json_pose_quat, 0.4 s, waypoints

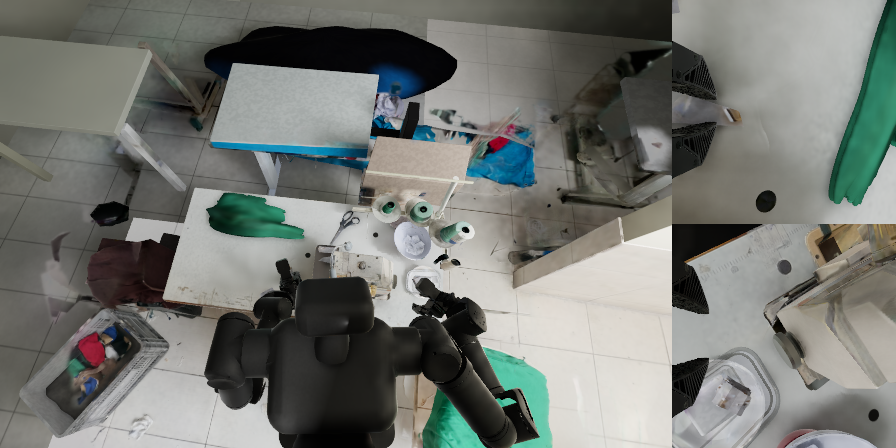R 171 -331 136, 22 27 -94, 77 -64 0, 42. L 303 189 13, 48 15 -87, 31 -95 0, 22. Camera 16 -14 1451, 34 0 -94, -2 -100 -1
{"right": {"position": [0.171, -0.331, 0.136], "rotation": [0.074, -0.892, -0.417, -0.160], "gripper": 0.042}, "left": {"position": [0.303, 0.189, 0.013], "rotation": [0.040, -0.954, -0.149, -0.256], "gripper": 0.022}}

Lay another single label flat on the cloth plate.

{"right": {"rotation": [0.074, -0.891, -0.418, -0.160], "gripper": 0.043}, "left": {"position": [0.300, 0.189, 0.025], "rotation": [0.041, -0.956, -0.147, -0.251], "gripper": 0.012}}
